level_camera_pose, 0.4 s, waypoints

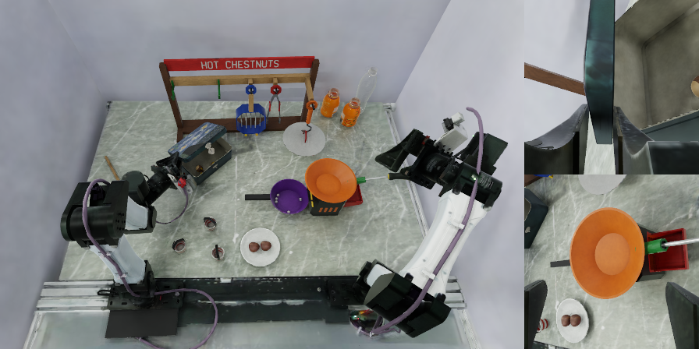R 348 645 430, -29 54 79, 85 52 -4, 88. L -238 827 559, 57 5 82, 39 86 -32, 17. Camera 953, 3 85 52, 100 -3 0
R587661358471554579585552496088 L441707390557505582539586468017

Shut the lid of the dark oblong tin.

R587661357470554579585552496088 L440709387556507583538587467042
